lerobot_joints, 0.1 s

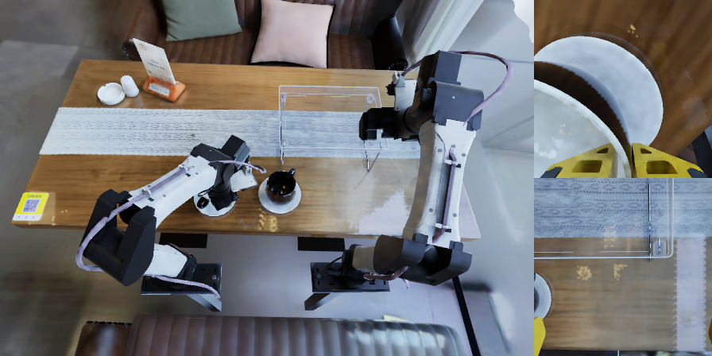R joints -13 77 98 -84 -5 -11, 272 -278 310, 47 -1 -88, -1 -100 1, 94. L joints -32 79 50 -57 -7 30, 209 128 76, 14 7 -99, -87 -47 -15, 7. Camera -152 22 873, 47 -3 -88, -1 -100 2
{"right_j1.pos": -13.2, "right_j2.pos": 76.6, "right_j3.pos": 98.2, "right_j4.pos": -84.2, "right_j5.pos": -5.2, "right_j6.pos": -11.2, "right_grip.pos": 100, "left_j1.pos": -31.6, "left_j2.pos": 78.6, "left_j3.pos": 49.9, "left_j4.pos": -56.8, "left_j5.pos": -7.1, "left_j6.pos": 30.5, "left_grip.pos": 7}

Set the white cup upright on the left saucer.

{"right_j1.pos": -13.2, "right_j2.pos": 76.6, "right_j3.pos": 98.2, "right_j4.pos": -84.2, "right_j5.pos": -5.2, "right_j6.pos": -11.2, "right_grip.pos": 100, "left_j1.pos": -31.4, "left_j2.pos": 78.6, "left_j3.pos": 47.6, "left_j4.pos": -55.7, "left_j5.pos": -7.3, "left_j6.pos": 30.7, "left_grip.pos": 0}
